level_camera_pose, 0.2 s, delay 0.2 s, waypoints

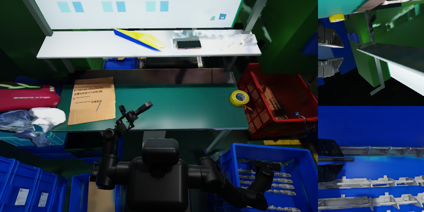R 741 1407 291, 20 94 29, -9 31 -95, 16. L -56 980 593, 83 -31 47, -15 -93 -34, 24. Camera 1182, 0 86 51, 100 0 0
R685852323520594529491531405016 L486745398583469547485407466024

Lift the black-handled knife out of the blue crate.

R686857324520594529491531405015 L486745398583470547486407466024
